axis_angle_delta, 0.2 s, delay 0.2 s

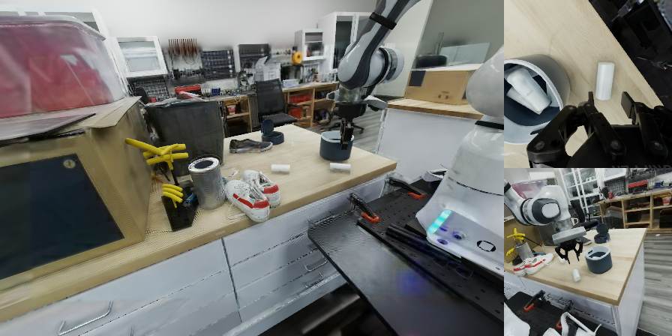R 379 -39 111, -1 1 -100, -73 68 1, 45. Camera -99 557 407, 82 -32 -47, -41 -91 -9

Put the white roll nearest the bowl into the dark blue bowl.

position: -0.6 0.8 -2.6; rotation: -0.11 -0.27 -0.96 2.8; gripper: 4.4
